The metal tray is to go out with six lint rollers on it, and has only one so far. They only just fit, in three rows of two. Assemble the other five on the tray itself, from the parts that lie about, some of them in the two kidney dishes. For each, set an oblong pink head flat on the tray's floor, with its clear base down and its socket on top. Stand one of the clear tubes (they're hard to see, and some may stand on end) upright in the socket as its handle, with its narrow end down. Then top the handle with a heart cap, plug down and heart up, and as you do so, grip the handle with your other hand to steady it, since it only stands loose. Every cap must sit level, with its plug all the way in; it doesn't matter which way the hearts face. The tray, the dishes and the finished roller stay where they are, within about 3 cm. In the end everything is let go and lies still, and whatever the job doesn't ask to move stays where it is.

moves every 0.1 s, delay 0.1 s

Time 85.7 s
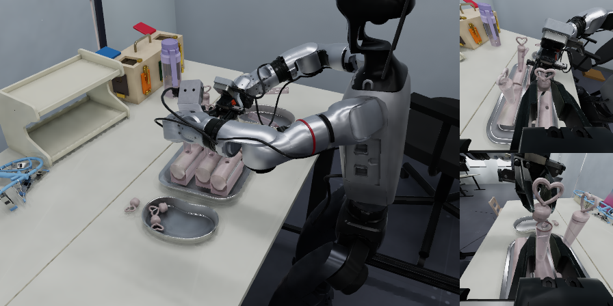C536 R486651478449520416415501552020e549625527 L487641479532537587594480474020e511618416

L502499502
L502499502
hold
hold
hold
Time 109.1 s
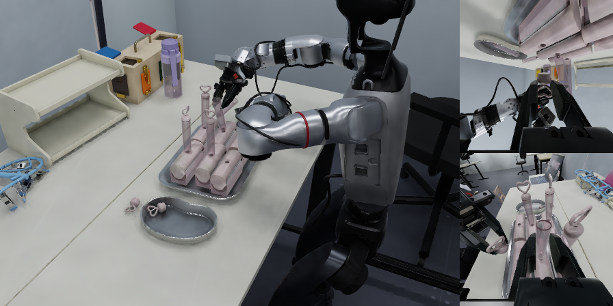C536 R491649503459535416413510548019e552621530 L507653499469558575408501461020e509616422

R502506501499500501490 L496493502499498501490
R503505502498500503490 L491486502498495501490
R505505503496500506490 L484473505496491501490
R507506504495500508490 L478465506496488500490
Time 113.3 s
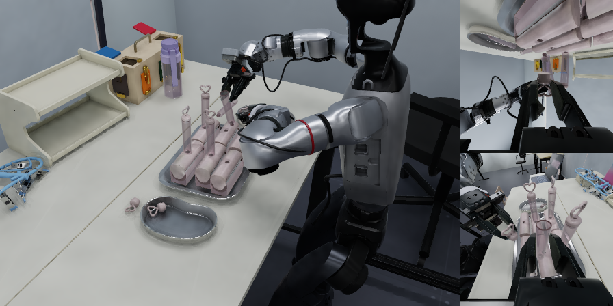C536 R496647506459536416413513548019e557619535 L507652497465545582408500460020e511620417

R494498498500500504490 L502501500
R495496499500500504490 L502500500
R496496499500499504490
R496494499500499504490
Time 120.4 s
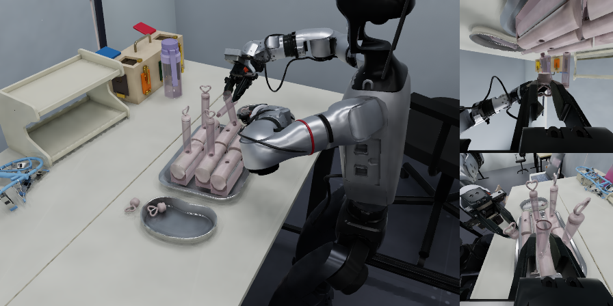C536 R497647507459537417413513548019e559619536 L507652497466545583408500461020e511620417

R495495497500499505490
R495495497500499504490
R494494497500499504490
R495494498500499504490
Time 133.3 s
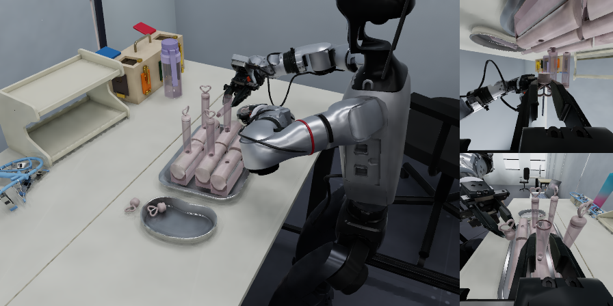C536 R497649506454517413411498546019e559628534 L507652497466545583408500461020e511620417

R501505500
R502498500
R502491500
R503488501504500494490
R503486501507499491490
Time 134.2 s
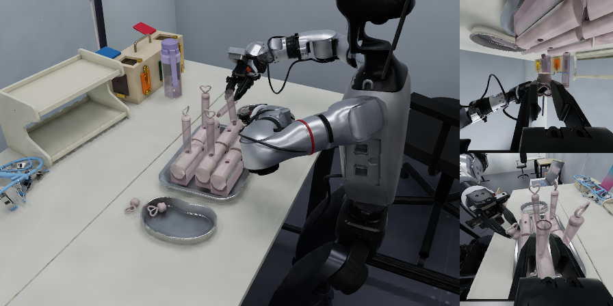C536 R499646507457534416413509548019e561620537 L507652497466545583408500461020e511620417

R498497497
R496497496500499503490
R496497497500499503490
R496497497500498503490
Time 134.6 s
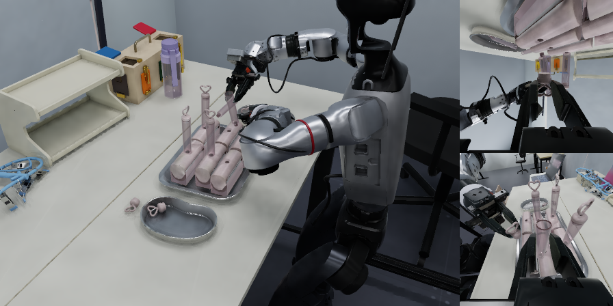C536 R499647506459537417413512548019e561619537 L507652497466545583408500461020e511620417

R495497498500499503490
R496497498500499503490
R497496498500499504490
R497494499500499504490
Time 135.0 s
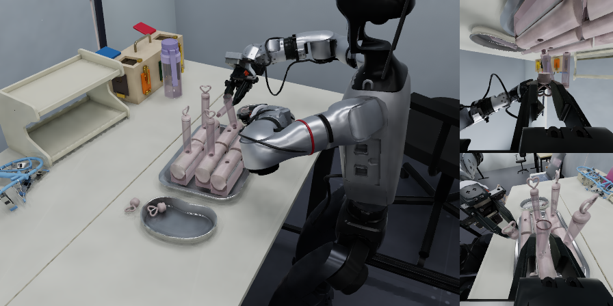C536 R498649506459537417413512548019e559620536 L507652497466545583408500461020e511620417

R497493499500499504490
R498492499500499503490
R498492498500499503490
R498492498499499503490
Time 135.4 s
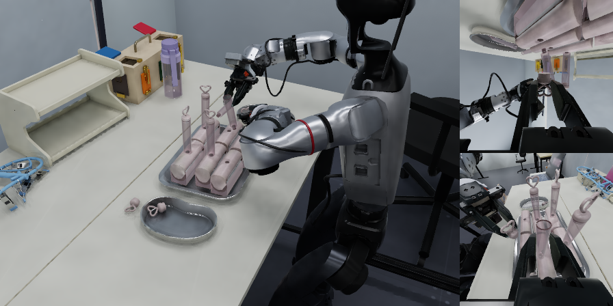C536 R497649506459537417413511548019e559621536 L507652497466545583408500461020e511620417

R498492499499499503490
R498493499
R499495499
R499497500
hold
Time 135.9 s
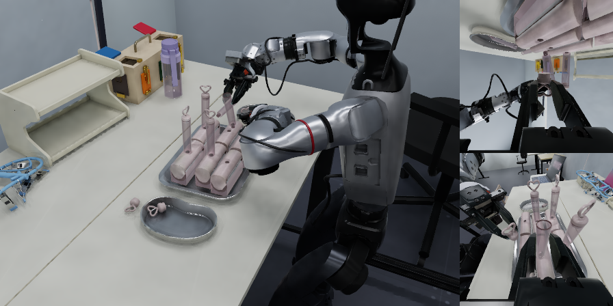C536 R497648506459536416412509547019e559620536 L507652497466545583408500461020e511620417

hold
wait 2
R499501498501500499490
R498503497
R497505497
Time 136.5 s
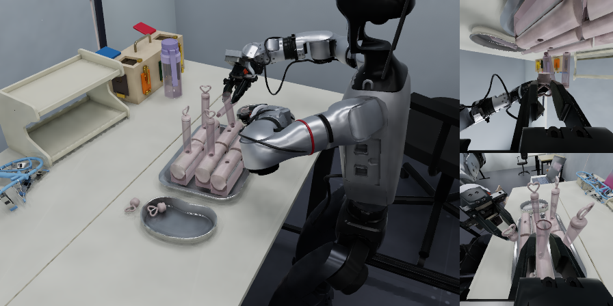C536 R497647505459535416412509547019e559620535 L507652497466545583408500461020e511620417

R497506497
R497507499
R498508500
R499508501
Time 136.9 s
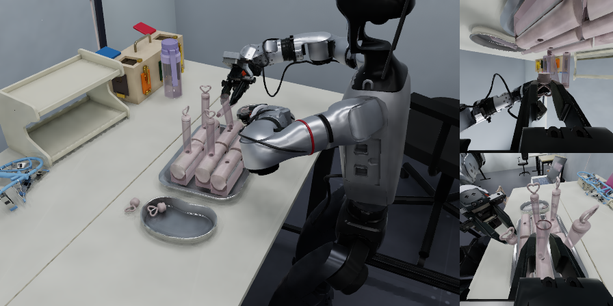C536 R496648504459535415412510546019e558621535 L507652497466545583408500461020e511620417

R500508501
R501508501
R501508501
R501508501
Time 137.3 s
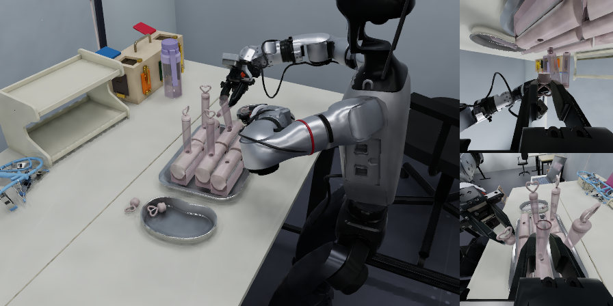C536 R495649503459535416412509547019e557621534 L507652497466545583408500461020e511620417

R501508501
R501507501
R501507502
R502506502499500501490
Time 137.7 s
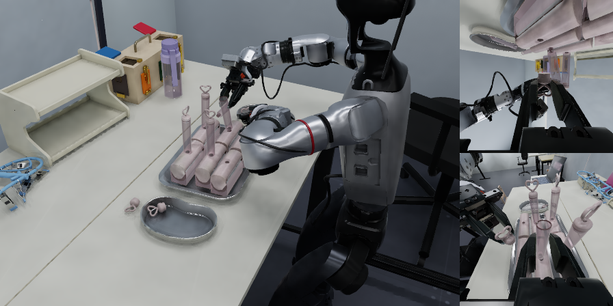C536 R495649503459535416412509547019e557622534 L507652497466545583408500461020e511620417

R503506503498500503490
R505505504496500506490
R506506505494501507490
R507505506494501508490
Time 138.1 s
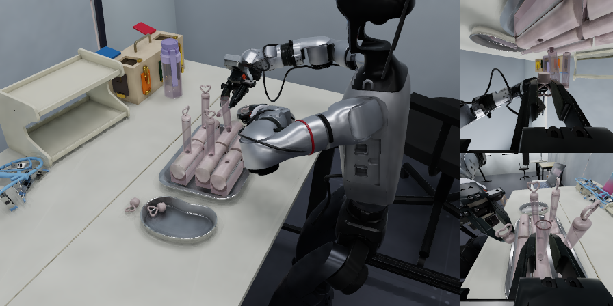C536 R496649504457528414411505546019e558624534 L507652497466545583408500461020e511620417

R508506506494501508490
R506507504496500505490
R504507503
R502507501
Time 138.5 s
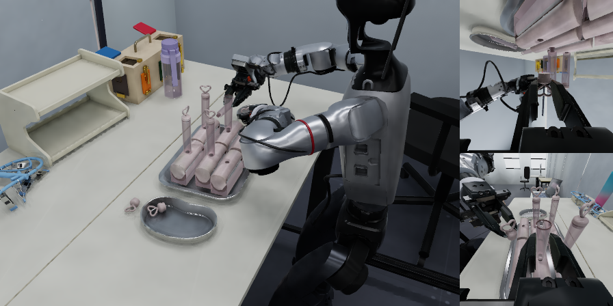C536 R497649505455518413411499546019e560628534 L507652497466545583408500461020e511620417

R503507501
R502507501
R502507501
R502507502
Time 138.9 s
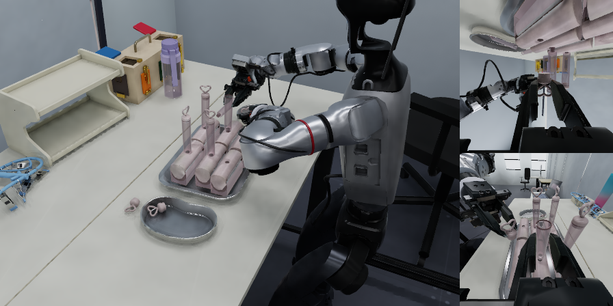C536 R497649505455517412411499546019e560628534 L507652497466545583408500461020e511620417

R502506501
R502506501
R502505501
R502505500
R502505500
R501505501
R501505501
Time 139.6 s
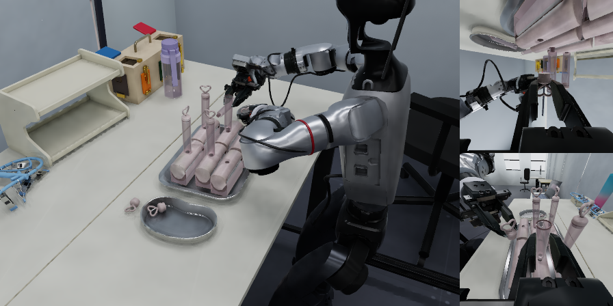C536 R497649505454517413411498546019e560628534 L507652497466545583408500461020e511620417

R501505501
R502505500
R502505500
R502504500
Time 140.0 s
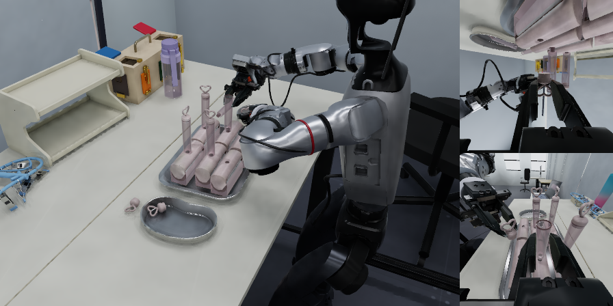C536 R497649506454516412411499546019e560628534 L507652497466545583408500461020e511620417

R501505501
R501505500
R501502500500500499490
R500499500500500500490
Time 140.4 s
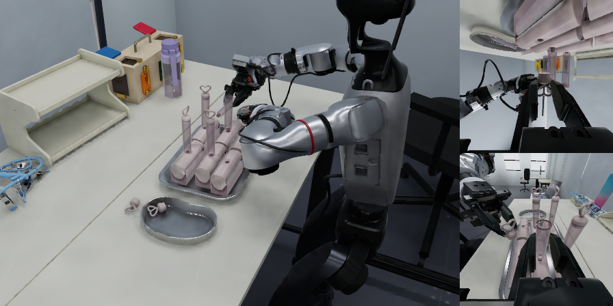C536 R497649506454516412411499546019e560628534 L507652497466545583408500461020e511620417

R500497500
R500495500
R501492500
R500489500
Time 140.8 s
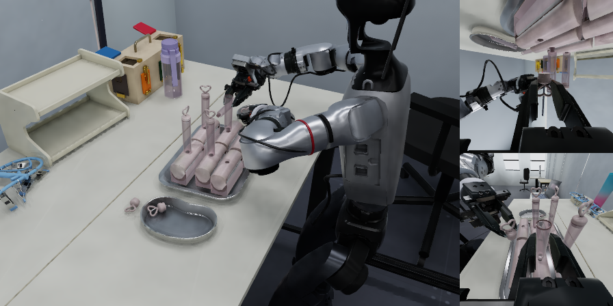C536 R497649506454517413412500547019e560628535 L507652497466545583408500461020e511620417

R500486499
R498481497499499503490
R499482498503499499490
R499484498506499494490
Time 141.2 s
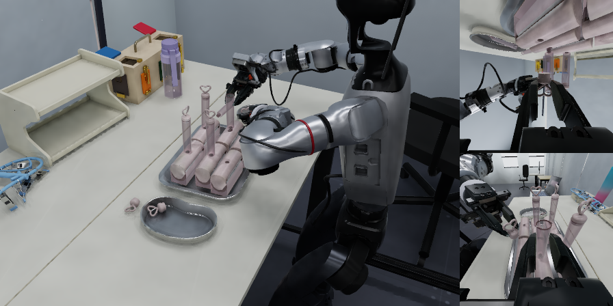C536 R498648506454520413412503547019e561626536 L507652497466545583408500461020e511620417

R500487498508499491490
R501491497508498489490
R500492498505499494490
R499494498
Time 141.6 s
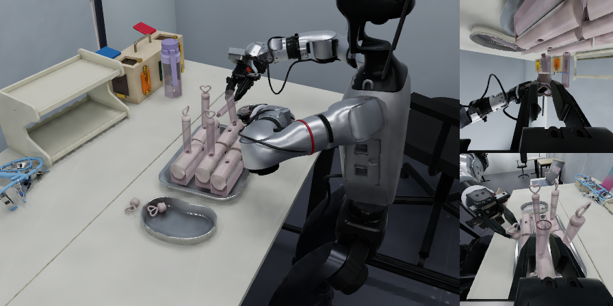C536 R498646507458534416413510548019e561620537 L507652497466545583408500461020e511620417

R497496497
R495496496500499503490
R494496496500499503490
R494496496500499504490
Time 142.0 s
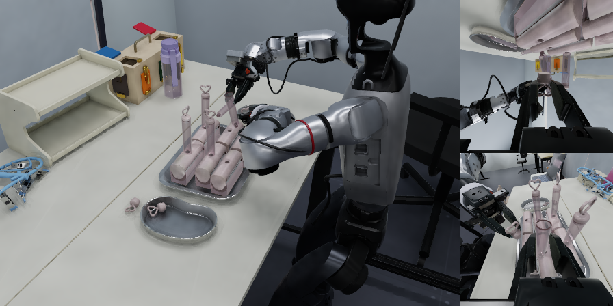C536 R499648506459537416413512548019e560620536 L507652497466545583408500461020e511620417

R494497496499499504490
R495496496499499504490
R495495497499499504490
R496494497500499504490
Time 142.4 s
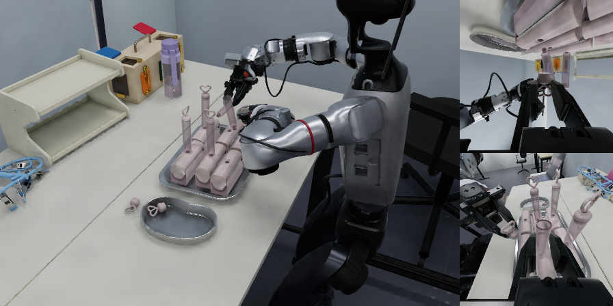C536 R497650506459536416413512548019e559621535 L507652497466545583408500461020e511620417

R497493498500499504490
R498493498500499503490
R497493498500499503490
R497493498499499503490
R498493498499499503490
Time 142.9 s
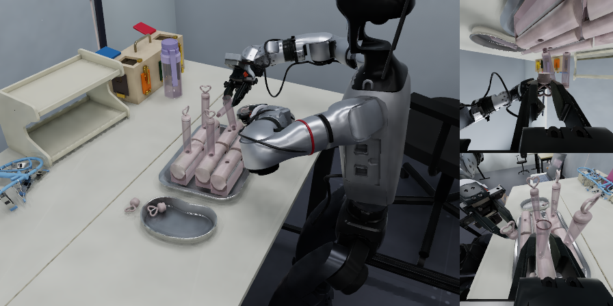C536 R497650505459536416413511547019e559621535 L507652497466545583408500461020e511620417

R498494498
R499495499
R499496500
R499497499
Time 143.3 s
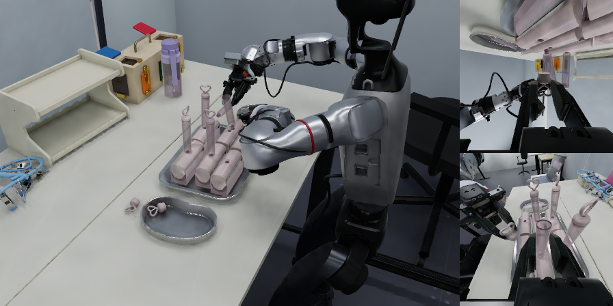C536 R497649505459535416412510547019e559621535 L507652497466545583408500461020e511620417

R499498500
hold
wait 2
R499501499
R497502498500500499490
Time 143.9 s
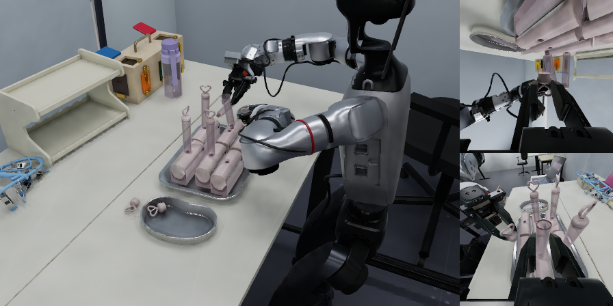C536 R496648505459535416412509547019e558621535 L507652497466545583408500461020e511620417

R497503498
R498504499
R499505500
R500505500
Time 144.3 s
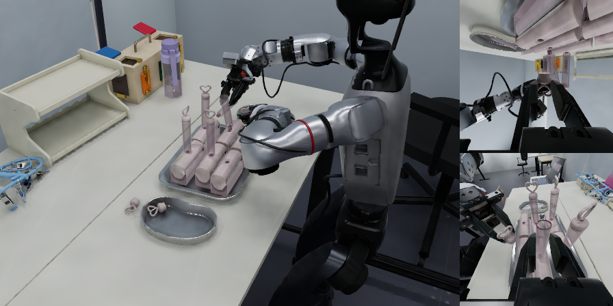C536 R495648504458534416412509547019e557622534 L507652497466545583408500461020e511620417

R501505500
R501504500
R501504500
R501504500
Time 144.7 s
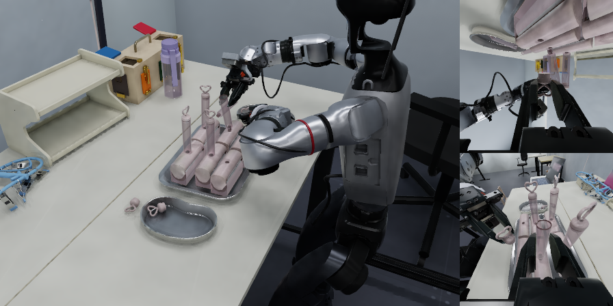C536 R495649504458534416412509547019e557622534 L507652497466545583408500461020e511620417

R502504500
R502504500
R501503500
hold
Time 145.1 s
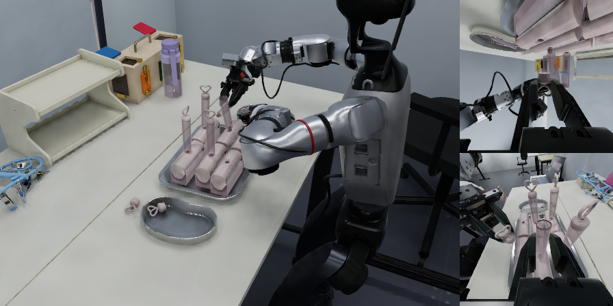C536 R495649504459535416412510547019e557622534 L507652497466545583408500461020e511620417

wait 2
R500501500
R500502500
R500502500
R500502500
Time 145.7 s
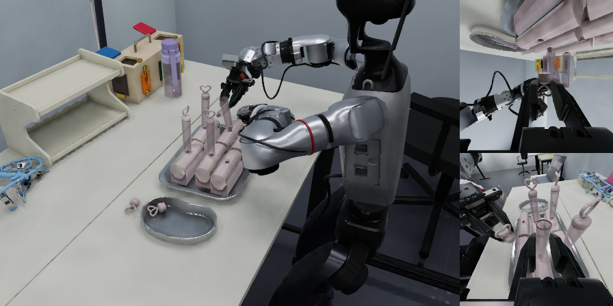C536 R495650504459535416412510547019e557622534 L507652497466545583408500461020e511620417

R500502500
R500503500
R500503500
R501502500
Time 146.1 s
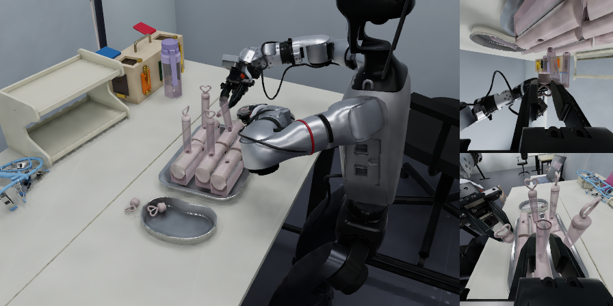C536 R495650504459535416412510547019e557622534 L507652497466545583408500461020e511620417

hold
hold
R500501501499500501490
R501501500
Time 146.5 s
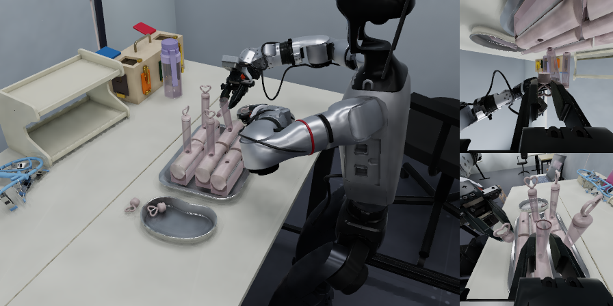C536 R495651504459535416412510547019e557623534 L507652497466545583408500461020e511620417

R502500501498500503490
R503499501497500505490
R504499503495500507490
R505499503494500508490
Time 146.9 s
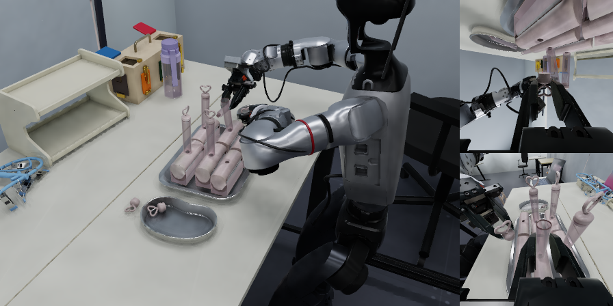C536 R496651505458531415412507547019e558624534 L507652497466545583408500461020e511620417

R506499504493500509490
R506499504493500510490
R504499502495500507490
R502499501498500503490
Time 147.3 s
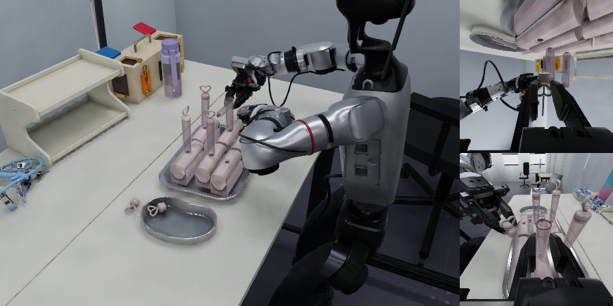C536 R498651506455520413411501546019e560628535 L507652497466545583408500461020e511620417

hold
hold
hold
L496491500499498502490
L493482501499497503490
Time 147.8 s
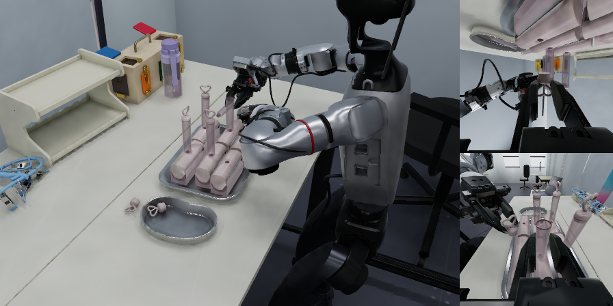C536 R498651506455519413411500546019e561628535 L507652497465545582408500461020e510619418

L486471506496490502490
L482466511493483500490
L481471516489477495490
L481480516487474490490
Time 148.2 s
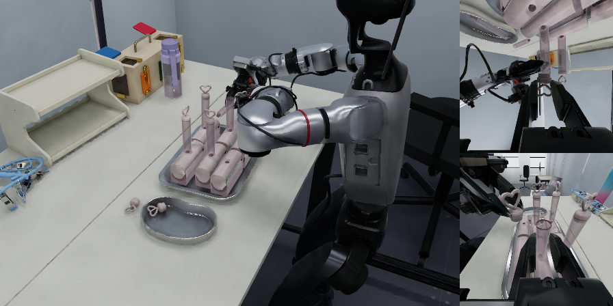C536 R498651506454519413411500547019e561628535 L503641501454547576413494451020e509613424

L484492514490482488490
L484499511493490490490
L487504507497496494490
L493504506
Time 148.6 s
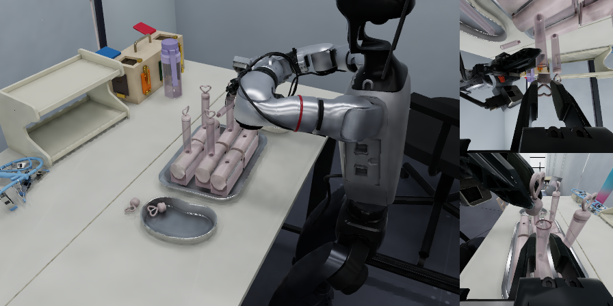C536 R498651506454519413412501547019e561628535 L499639506448560560423496437020e508608435

L496502503
L498502501
L498500501
L498500501
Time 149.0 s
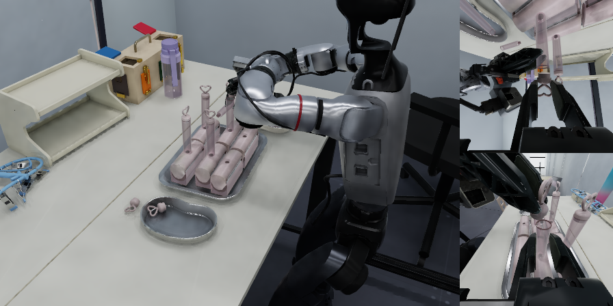C536 R498651506454519413412501547019e561628535 L498640507449561560423497436020e508608437

L498500500
L498500500
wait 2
L499499501502500501490
L499499501503500503490
L499501502503500502490
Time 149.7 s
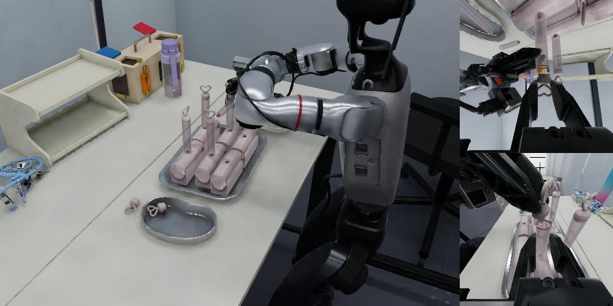C536 R498651506454519413412501547019e561628535 L497640507448560560423497436020e508608437

L499504503
L499505502
L500505502
L499503501
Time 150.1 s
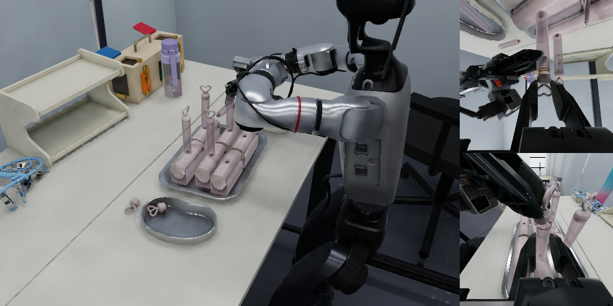C536 R498651506454519413412501547019e561628535 L497641508447559561423498436020e508610437

L499502501
hold
hold
hold
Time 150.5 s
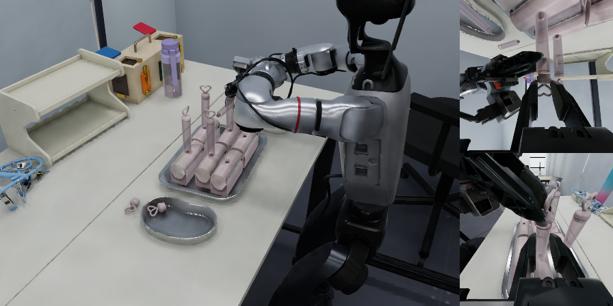C536 R498651506454519413412501547019e561628535 L497642508447559561423498436020e508610437

hold
L501501501499500501490
L501503501498500501490
L500503501
L500504500
L500504500
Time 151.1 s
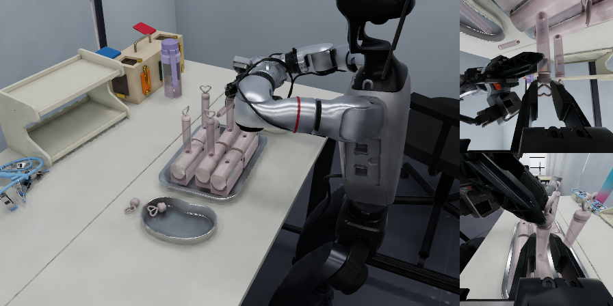C536 R498651506454519413412501547019e561628535 L497642508447559561423497436020e508610438

L500503501
L500503502500501501490
L499503502502501502490
L500502501507501505490
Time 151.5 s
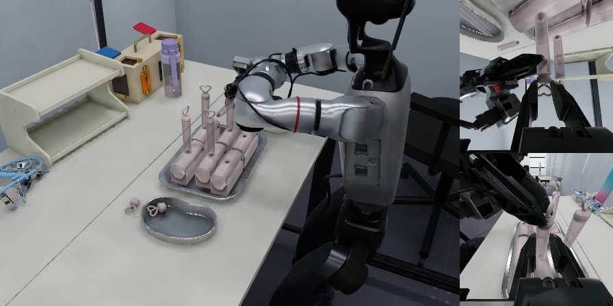C536 R498651506454519413412501547019e561628535 L496643509446558561423496436020e508611438

L501501499511500507490
R501500498 L502501498514500509490
R501500498 L503501498514500510490
L502500499509501508490
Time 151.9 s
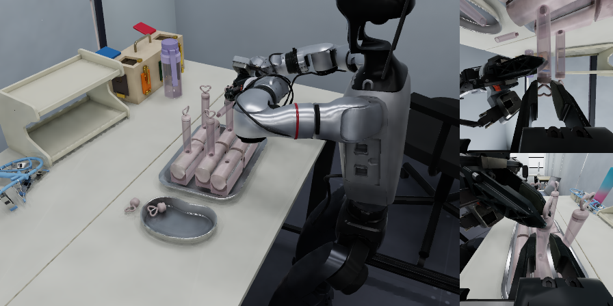C536 R498651507453519414412501548019e561628535 L496644509442545568424499435020e508616436

L501500499503501504490
hold
hold
hold
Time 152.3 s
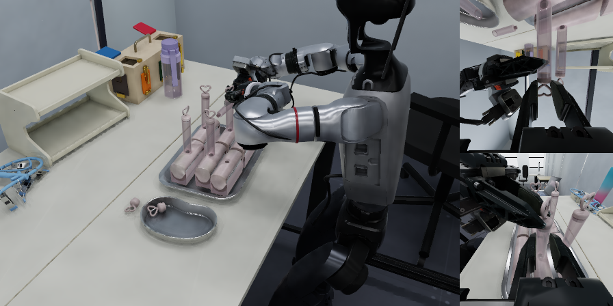C536 R498651507453519414412501547019e561628535 L497644509440538570424499435020e508619435

hold
R500500499499499500514 L500500499500500500516
R500500499499499500513 L500501499500500500516
R499500501500501500509 L500500500500500500511
R496499506501504500500 L501500500
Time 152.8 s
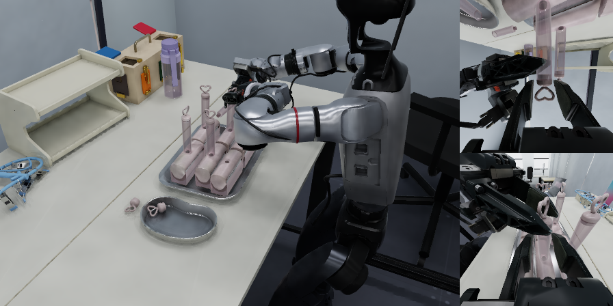C536 R499651505457518412410501544031e560629534 L496644508440539570424499435034e508619434

R497500504
R498500502
hold
hold
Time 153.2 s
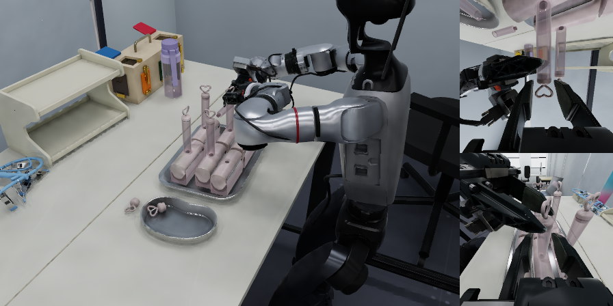C536 R499651506455519413411501546031e561629535 L496644508440539570424499435034e508619434

hold
R502498504 L502498498
R504498507 L504497496
R509496519499502499500 L510492489502500499500
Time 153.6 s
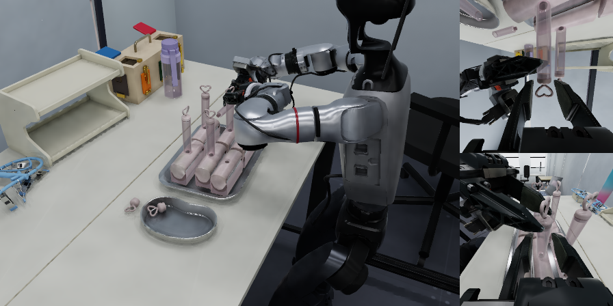C536 R499651507455519413411501546031e561628535 L497644508440539570424499436034e508619433

R513495529497504498500 L515488484503500497500
R512500541488520489500 L515476488519504483500
R509507545479533481500 L514467495535507469500
R503511542472543475500 L503457500547508463500
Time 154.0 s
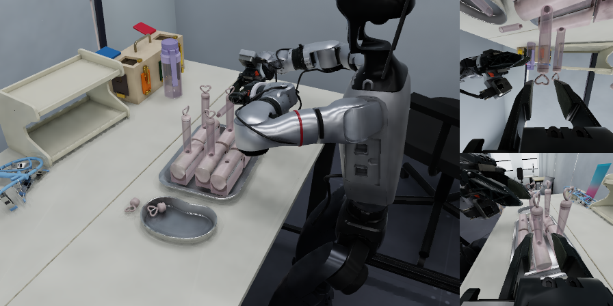C536 R503651518444518419420511559031e567627538 L500640503445537575424515437034e508619427

R498512531469544474500 L498451505552509464500
R497511529470544474500 L485448498554506467500
R497512526470542475500 L478447492554503469500
R498511521475535480500e521509499 L471450482554500471500e514532490
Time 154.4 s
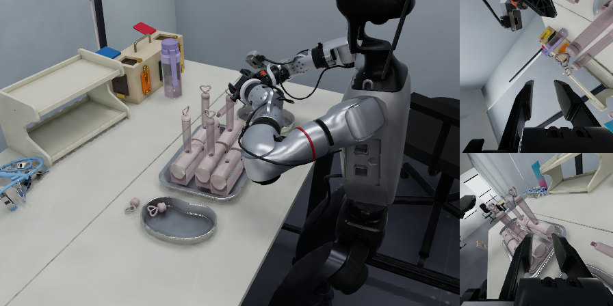C536 R503656532413519455470553579031e580627541 L499627503463506593441575471034e512627416

R498508518480529484500e519524494 L466451476554498473500e514535497
R497501519483526487500 L463456468553496475500
R498499520484526486500 L461462463551494476500
R499497525485527486500 L459474458548492476500
